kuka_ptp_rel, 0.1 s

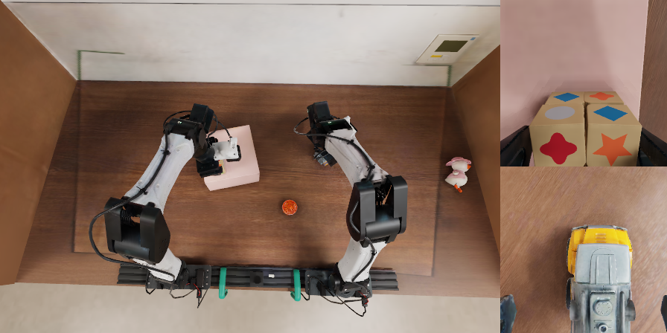R joints 11 117 87 -48 23 64, 436 -233 89, 27 -34 -90, -82 -57 -3, 94. L joints -12 105 85 -65 11 66, 343 144 138, 4 -20 -98, -98 -21 1, 64. Camera 66 16 903, 33 2 -94, 3 -100 -1

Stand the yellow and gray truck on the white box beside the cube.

R: PTP_REL {A1 -0.41, A2 0.84, A3 -0.57, A4 1.25, A5 -0.28, A6 -0.39}
R: GRIP(94.8)
L: PTP_REL {A1 0.16, A2 -0.20, A3 1.15, A4 -1.48, A5 0.02, A6 0.17}
L: GRIP(64.5)
